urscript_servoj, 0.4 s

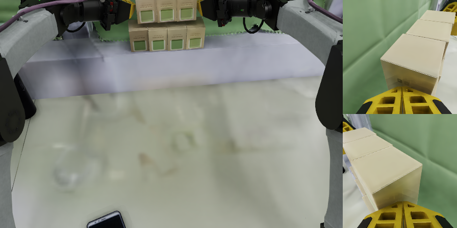R joints 10 124 113 -13 -45 -16, 565 -94 263, 52 81 -29, 84 -55 -3, 0. L joints -11 126 115 -14 46 17, 565 78 263, 48 -83 -29, -86 -51 2, 0. Camera -132 10 693, 63 -3 -77, -5 -100 0
servoj([0.1688, 2.1671, 1.9648, -0.2226, -0.7851, -0.2775]) # right
rq_move(255) # right
servoj([-0.1918, 2.1959, 2.0145, -0.2402, 0.8033, 0.2942]) # left
rq_move(255) # left

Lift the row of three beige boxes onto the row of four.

servoj([0.1835, 2.1695, 1.9179, -0.2320, -0.8135, -0.2874]) # right
servoj([-0.2115, 2.2085, 1.9738, -0.2529, 0.8555, 0.3171]) # left
